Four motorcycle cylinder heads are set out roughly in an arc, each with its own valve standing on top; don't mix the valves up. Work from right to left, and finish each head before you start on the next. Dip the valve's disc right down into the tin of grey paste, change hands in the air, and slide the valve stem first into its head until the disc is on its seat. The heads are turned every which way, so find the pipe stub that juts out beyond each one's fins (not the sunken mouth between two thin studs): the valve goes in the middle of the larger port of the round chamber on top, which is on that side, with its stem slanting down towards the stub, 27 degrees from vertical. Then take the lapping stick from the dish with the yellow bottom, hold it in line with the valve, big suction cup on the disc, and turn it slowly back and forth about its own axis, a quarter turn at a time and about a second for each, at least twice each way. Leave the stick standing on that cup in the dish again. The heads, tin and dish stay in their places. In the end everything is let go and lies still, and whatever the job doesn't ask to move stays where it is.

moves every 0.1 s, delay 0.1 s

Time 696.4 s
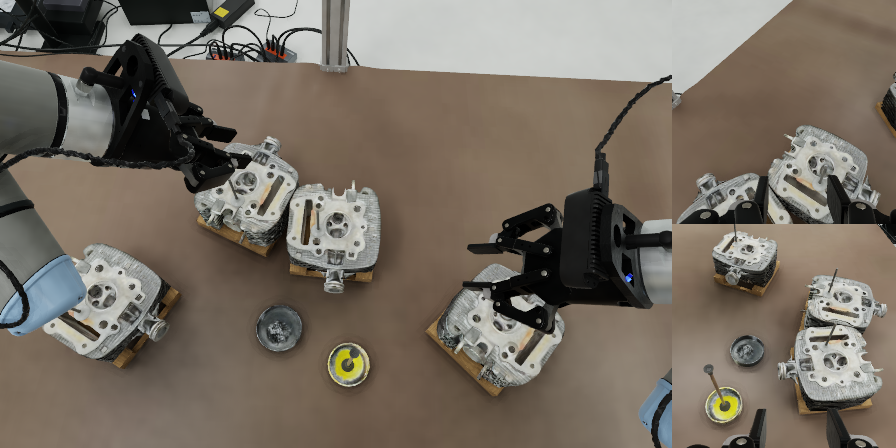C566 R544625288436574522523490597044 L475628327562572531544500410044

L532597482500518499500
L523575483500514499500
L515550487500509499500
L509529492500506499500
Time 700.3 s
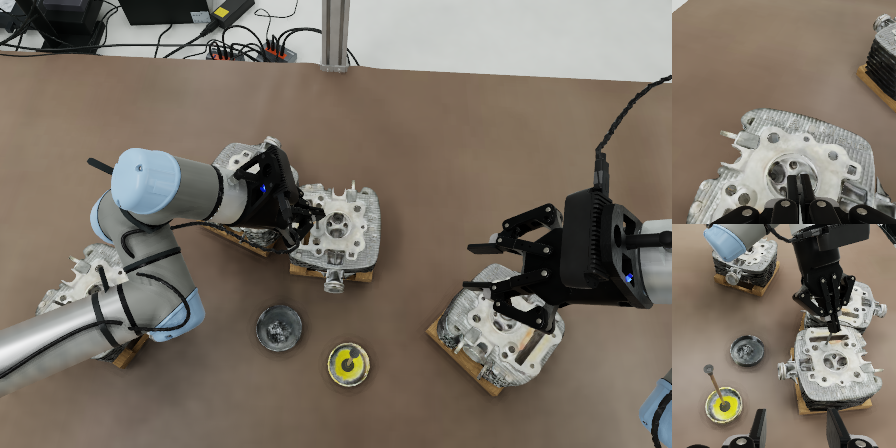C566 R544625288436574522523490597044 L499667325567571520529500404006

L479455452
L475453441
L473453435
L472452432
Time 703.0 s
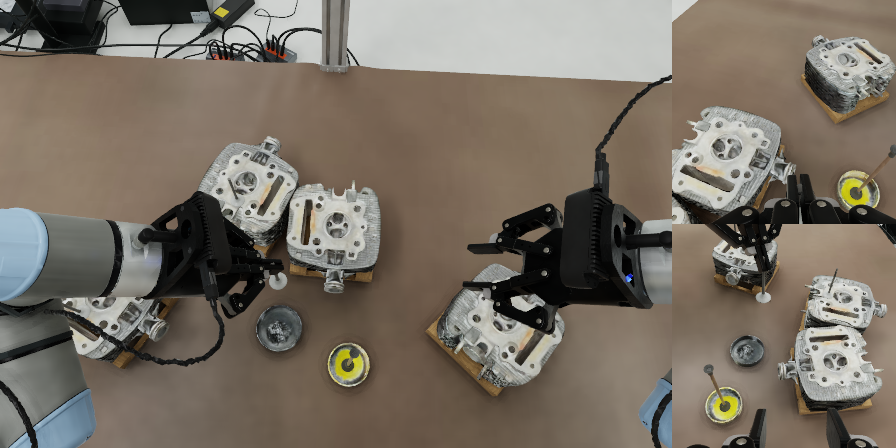C566 R544625288436574522523490597044 L485642293567571520529500404006

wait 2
L501513499
L502546496
L500587490
L494623481
L493606482
L487610476
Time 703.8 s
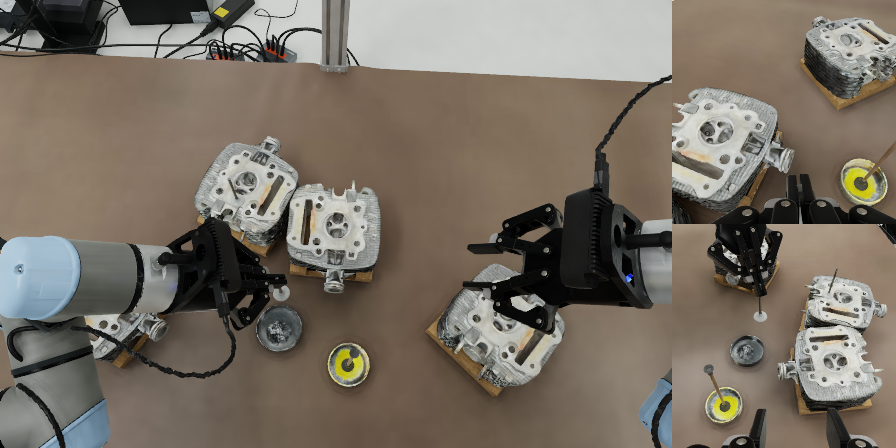C566 R544625288436574522523490597044 L485663290567571520529500404006

L485590477
L488565483
L491542488
L495523494
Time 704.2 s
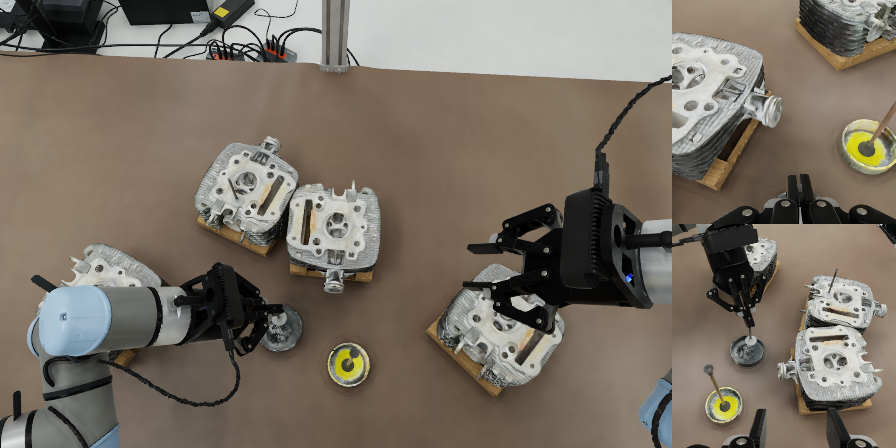C566 R544625288436574522523490597044 L482682285567571520529500404006

L497511497
L499505499
L499502500
hold
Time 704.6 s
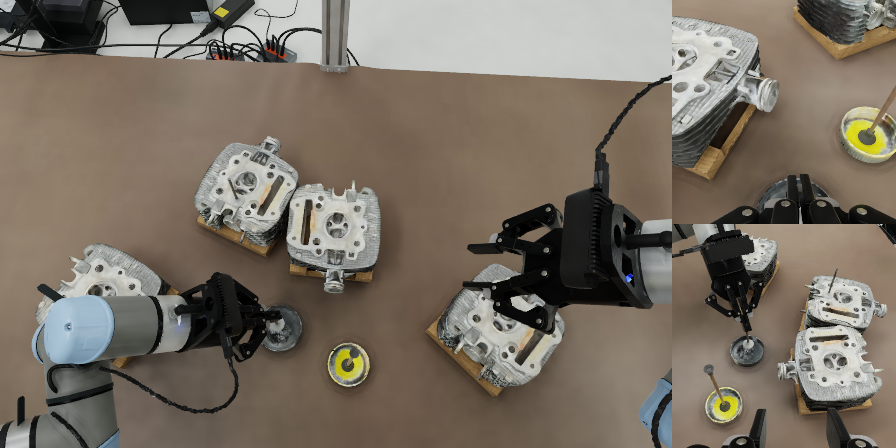C566 R544625288436574522523490597044 L481685284567571520529500404006

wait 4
L501509500
L501528500
L501537500
L501533500
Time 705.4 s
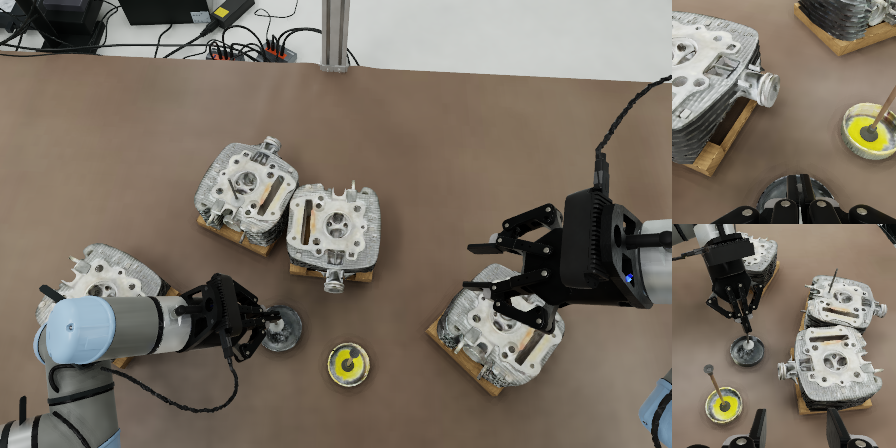C566 R544625288436574522523490597044 L481689285567571520529500404006

L501523499
L501513499
L501506499
L502503499
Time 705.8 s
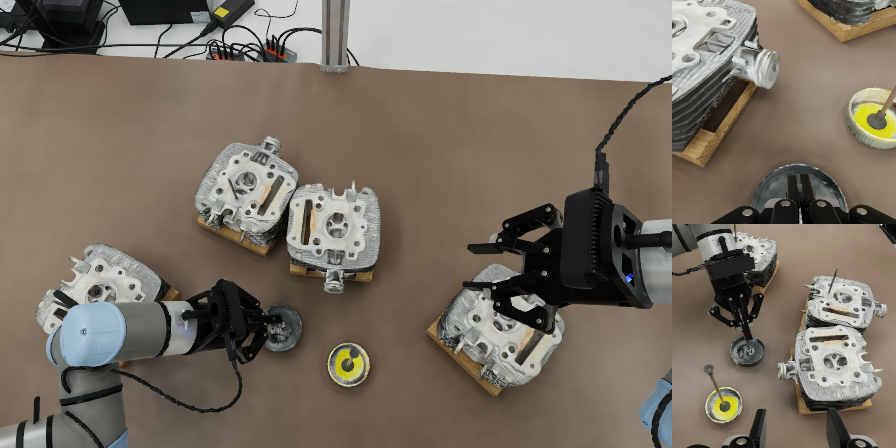C566 R544625288436574522523490597044 L481694285567571520529500404006

L501502499
L501502499
L501502499
L500502499
L500484499
L500466499
L508447507497496493495
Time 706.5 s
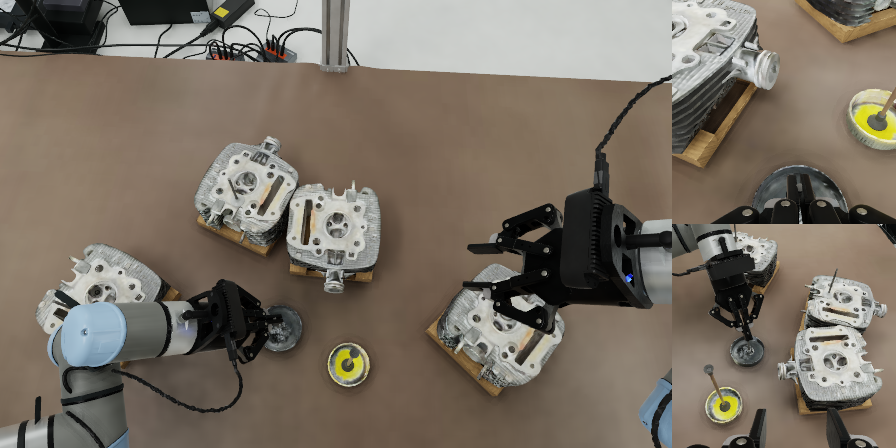C566 R544625288436574522523490597044 L481693284567571520529500404006

L516433517495492486495
L523426524492488480495
L528422529490486475495
L532418532489486473495
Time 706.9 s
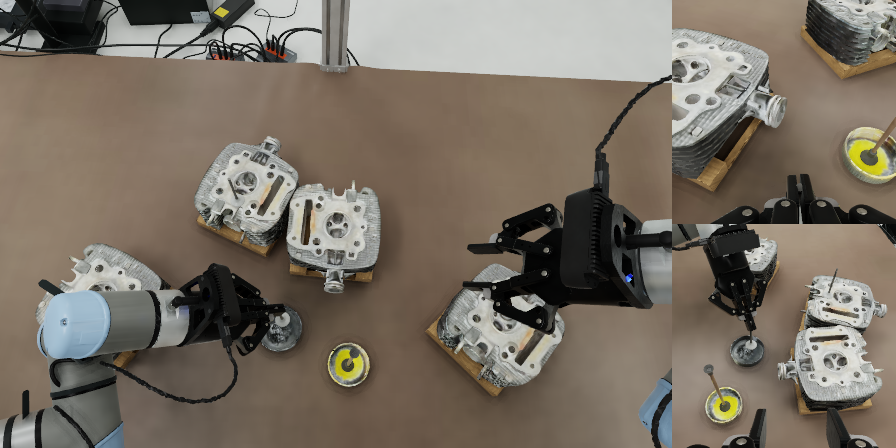C566 R544625288436574522523490597044 L484680288572566522534494406006

L526437525491489478495
L526436526490490478495
L526436526489490477495
L528430529488490475495
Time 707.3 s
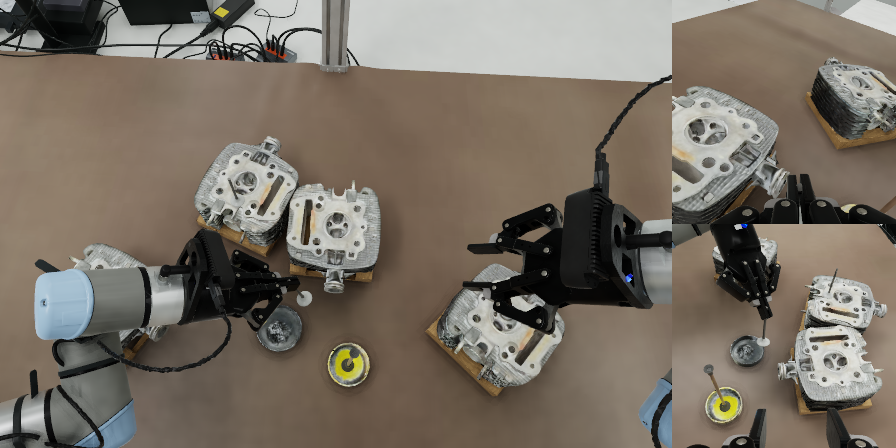C566 R544625288436574522523490597044 L491661295583551525541476412006

L531425531486490473495
L532421533485490472495
L529429529484491471495
L525437526484492470495
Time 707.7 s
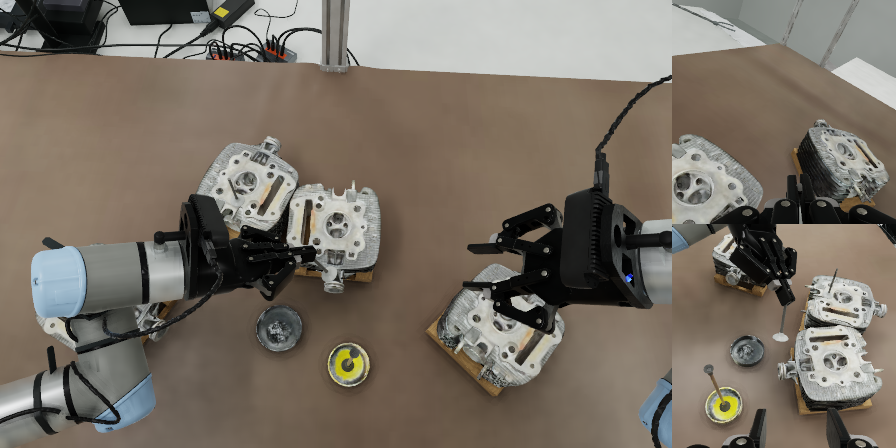C566 R544625288436574522523490597044 L499644302590534527541457420006

L517456518468489471495
L511471512452486472495
L506484507436484472495
L503491504426483473495
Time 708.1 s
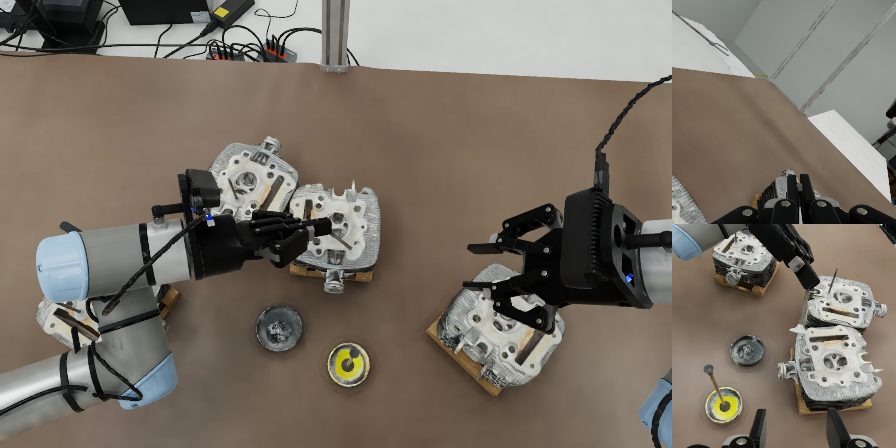C566 R544625288436574522523490597044 L502634306593522529535432435006

L502495502420483473495
L501497502418483473495
L501498501416483473495
L501498501415483473495
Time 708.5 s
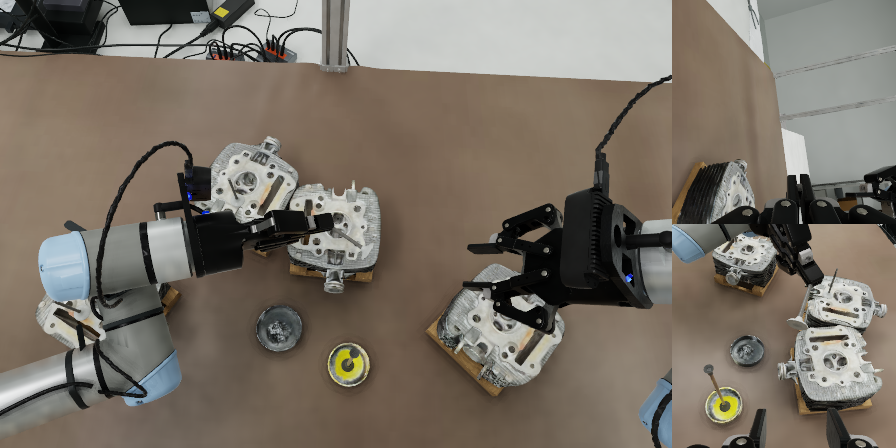C566 R544625288436574522523490597044 L503633307594519529520402502006

L501499501423484475495
L501499500432486478495
L501499500451490484495
L501499499469494490495
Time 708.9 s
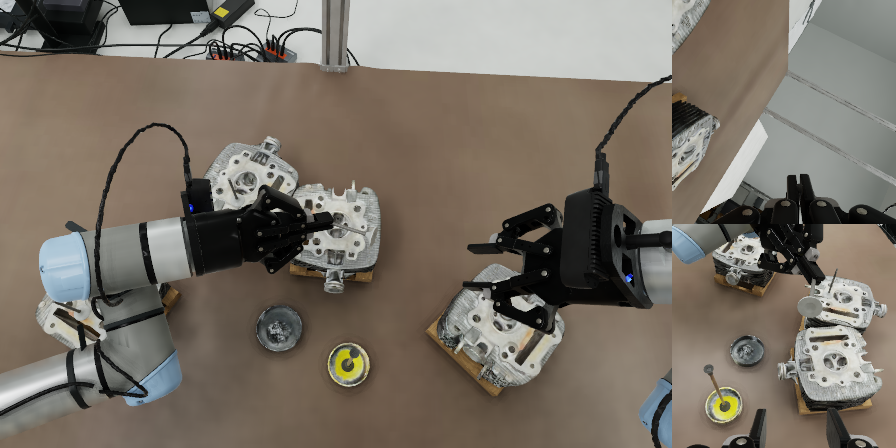C566 R544625288436574522523490597044 L503633307594519529498420560006

L501499499483497495495
L501499499492498497495
L501499499496499499495
hold
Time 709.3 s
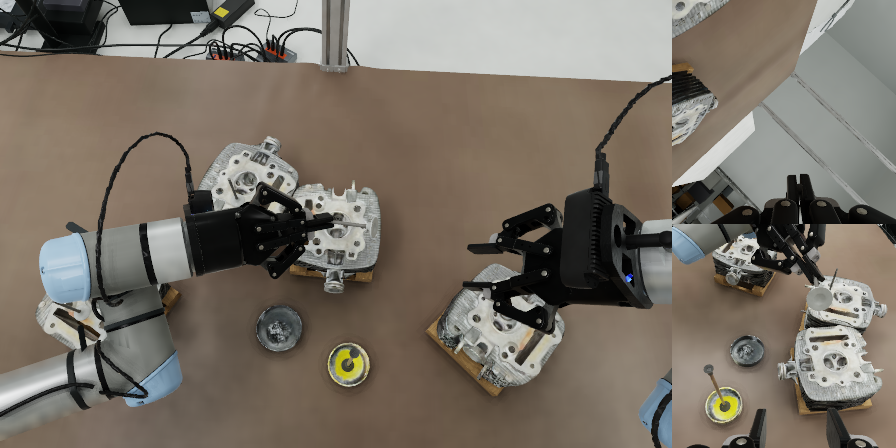C566 R544625288436574522523490597044 L503633307594519529492429570006

hold
hold
hold
R487497508
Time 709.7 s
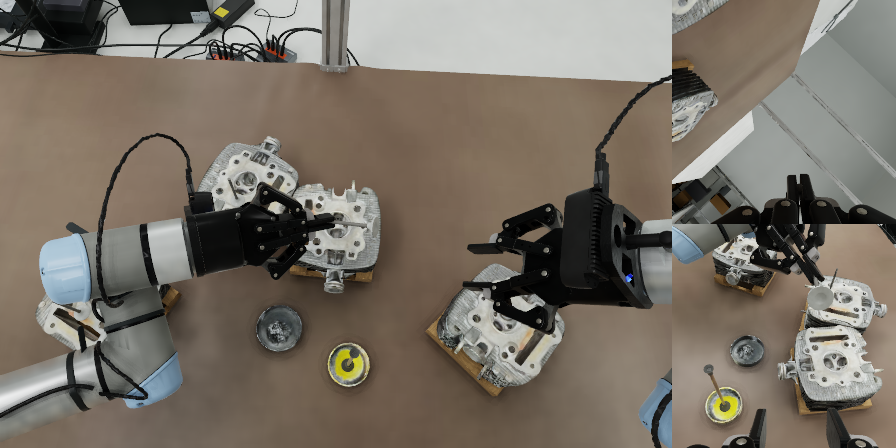C566 R544625288436574522523490597044 L503632307594519529492430571006

R459489524
R430478538
R422474541
R436477532
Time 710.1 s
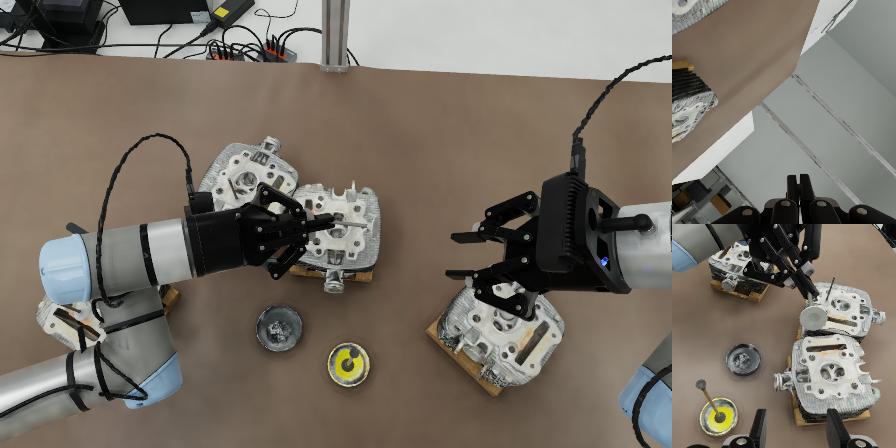C566 R536623293436573522523490597044 L503632307594519529492430571006

R457483521
R476490511
R488495506
R495498503
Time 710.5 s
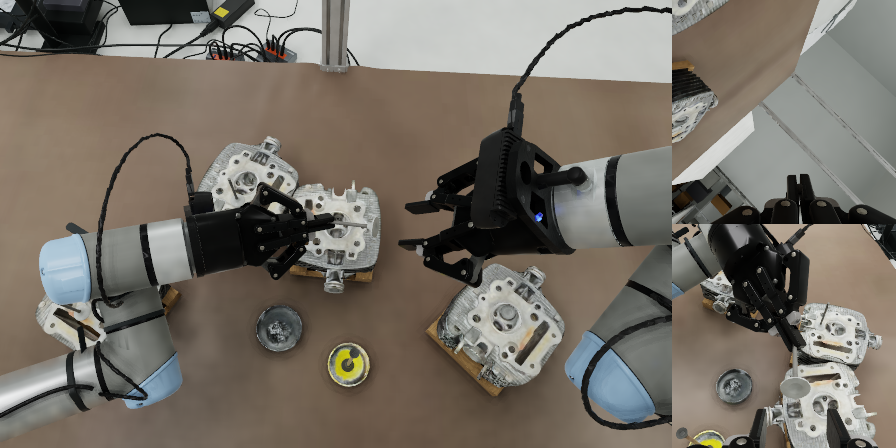C566 R524618299436573522523490597044 L503632307594519529492430571006

R498499502
hold
hold
hold
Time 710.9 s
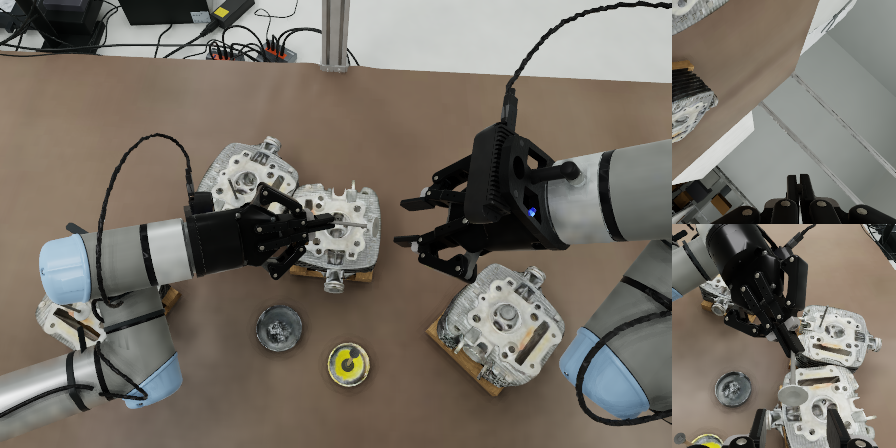C566 R523618299436574522523490597044 L503632307594519529492430571006

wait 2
R493510502
R477527507
R469536508
R471531507
R479522504
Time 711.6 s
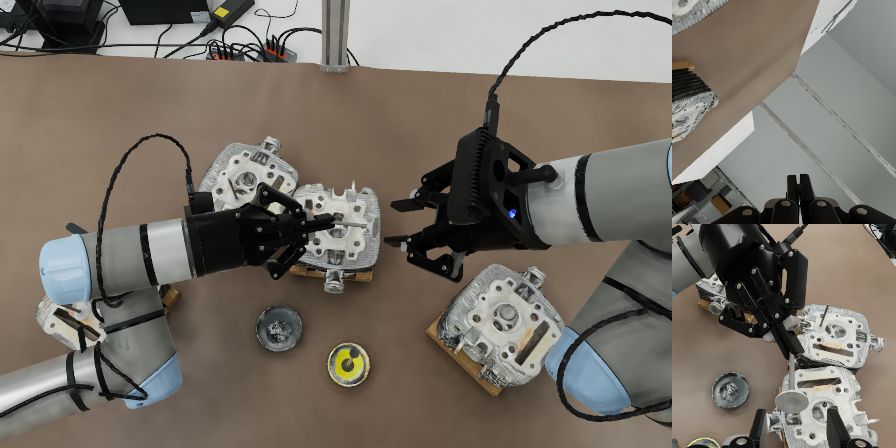C566 R518624301436574522523490597044 L503633307594519529492430571006

R487513502
R493507501
R496503500
R497501499
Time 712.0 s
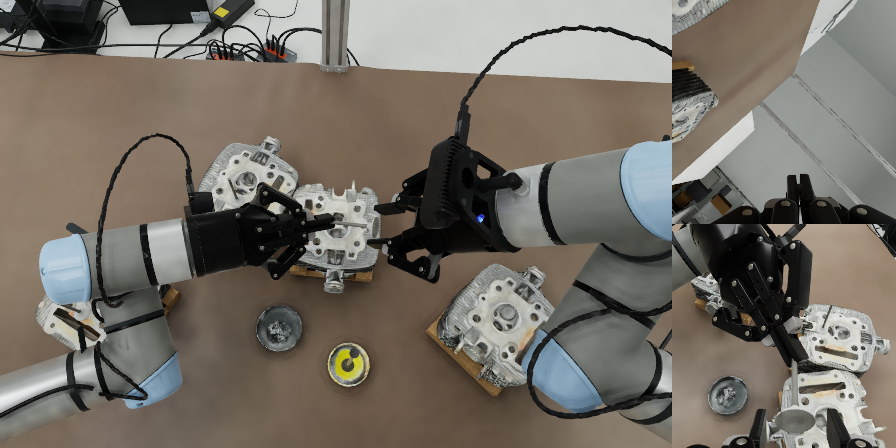C566 R516627302436574522523490597044 L503633307594519529492430571006

R498500499
hold
hold
hold
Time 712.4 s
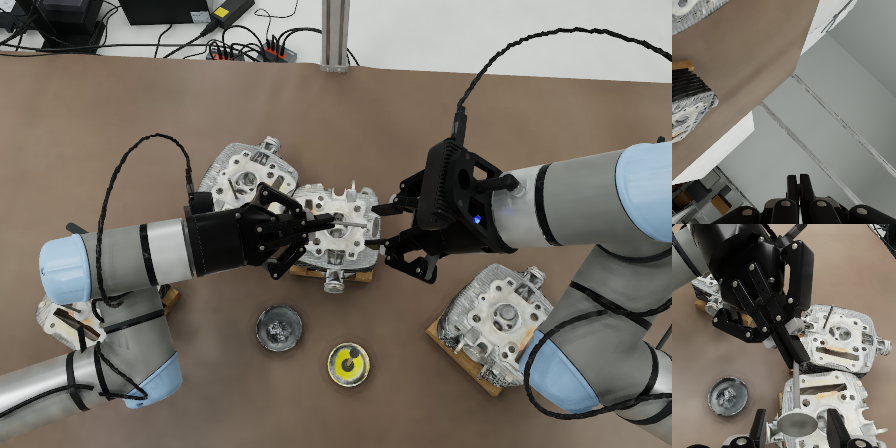C566 R515627302436574522523491597044 L503633307594519529492430571006

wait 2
R501500500500500500460
R501499500500500500460
R501499500500500500460
hold
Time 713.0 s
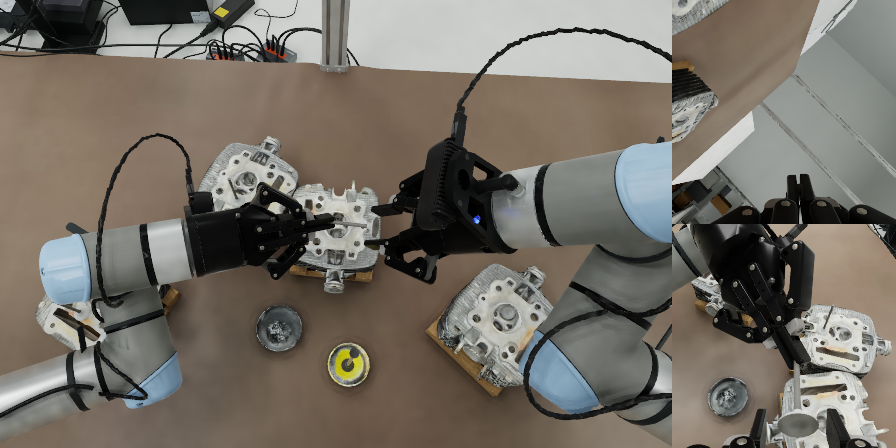C566 R515627302436574522523491597029 L503633307594519529492430571006

R501500500500500500471
R500500500500500500474
R500500500500500500474
R500500500500500500474 L500500500500500500539
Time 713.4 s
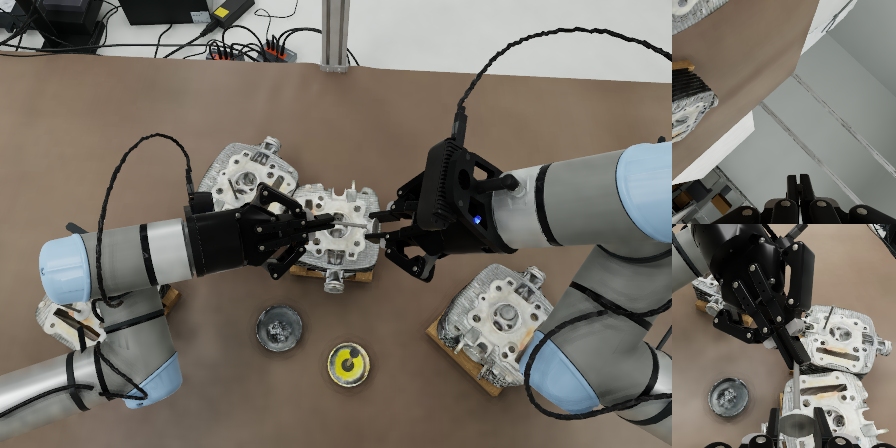C566 R515627302436573522523491597026 L503632307594519529492430571006

L500500500500500500539
L500500501500500500539
L500501501500500500539
L495495499500500500526
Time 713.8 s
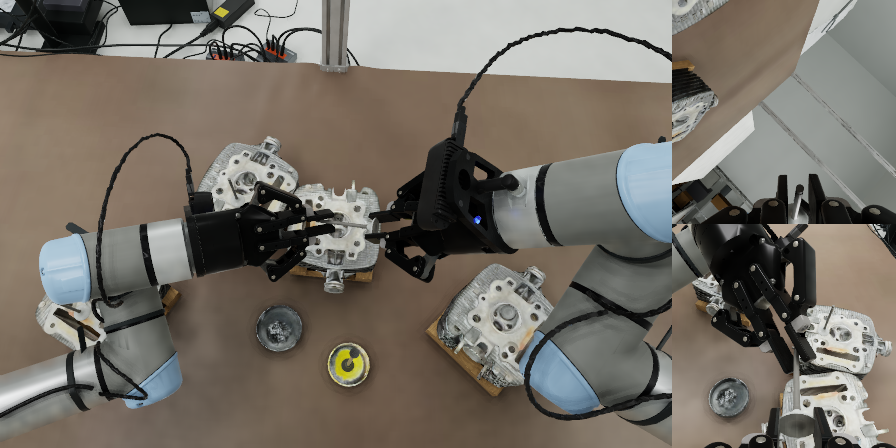C566 R515627301436573522523491597026 L503632307594519529492430571033

L491489497500500500511
L477475492
L464463488
L451457486504502507500
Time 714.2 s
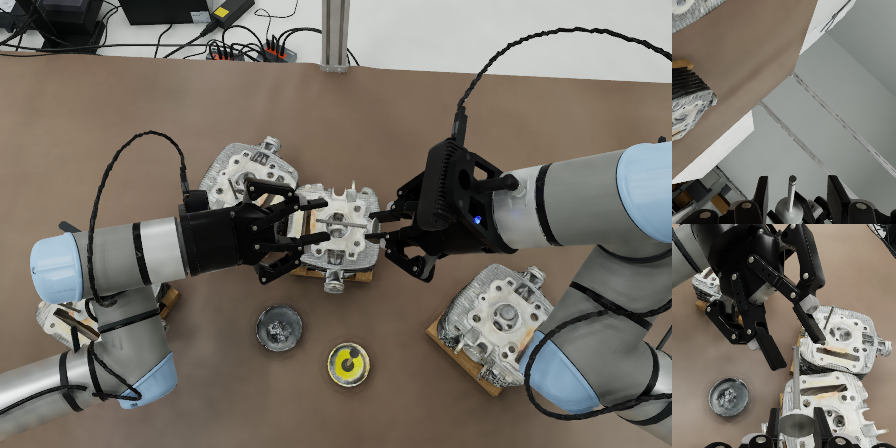C566 R515627301436573522523491597026 L500629306594519529492430571044

L442455484507504515500
L437455484510506522500
L433456483512508526500
L432457482512510528500
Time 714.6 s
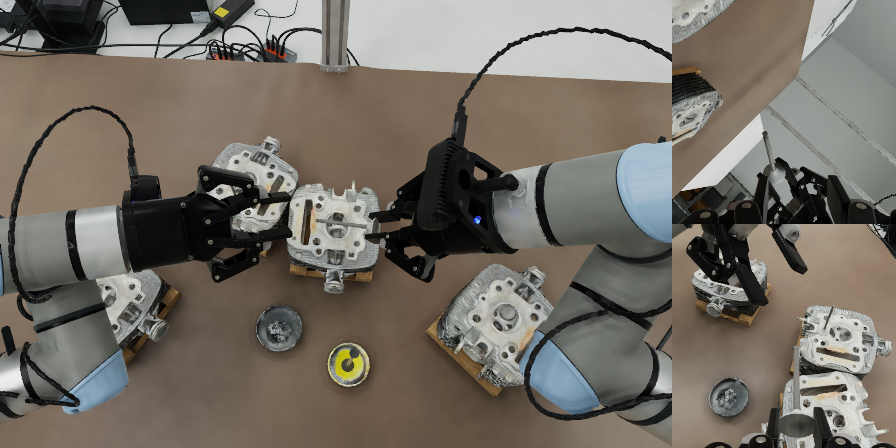C566 R515627301436573522523491597026 L486618303592529528504425566044

L430457482512511529500
L430458482512512529500
L430457482512513529500
L430457481511514529500
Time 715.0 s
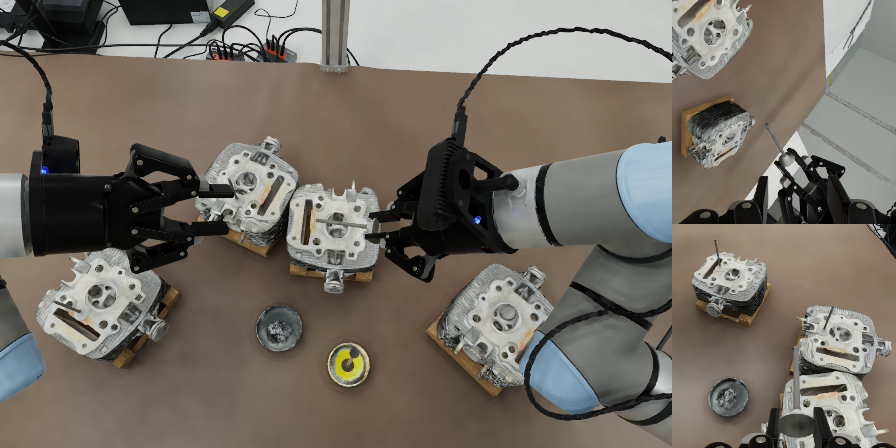C566 R515627301436573522523490597026 L470608299585548524528423557044

L430457481511515529500
L438462483510516529500
L446468485509517528500
L462478488521527525500
